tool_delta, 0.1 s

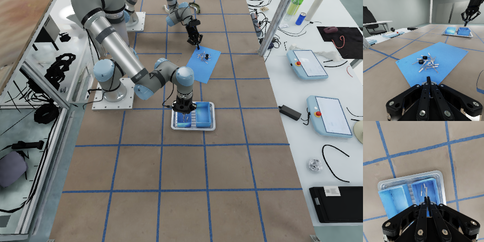R 17 913 554, 0 100 0, -98 0 21, 5. L 126 977 1155, 36 56 -75, -90 0 -43, 0. Camera 993, 0 88 48, 100 0 0

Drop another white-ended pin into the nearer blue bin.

R500501511500500500495 L500500500
